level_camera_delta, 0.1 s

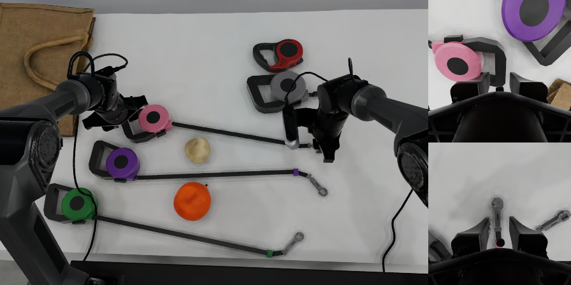R 182 834 339, 1 100 -3, -4 -3 -100, 29. L -278 806 401, -9 97 21, -92 0 -39, 32. Camera 864, -7 92 38, 100 7 0

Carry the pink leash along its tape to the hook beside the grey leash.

R499509502500500501501 L499521498498499501499
